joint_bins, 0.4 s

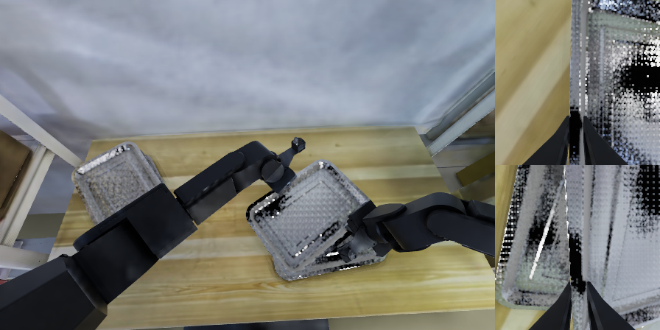R joints -23 55 68 -111 12 49 34, 355 -235 81, 21 14 -97, 81 54 25, 15. L joints 26 -7 -54 76 39 -7 -64, 483 -80 84, 6 -48 -88, -80 -55 25, 14. Torso joints 20. Base. Camera 221 24 646, 50 1 -87, -1 -100 -1

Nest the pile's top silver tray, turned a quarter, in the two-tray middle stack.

165 134 118 120 110 88 165 0 142 144 116 94 130 85 133 0 128 128 128 128
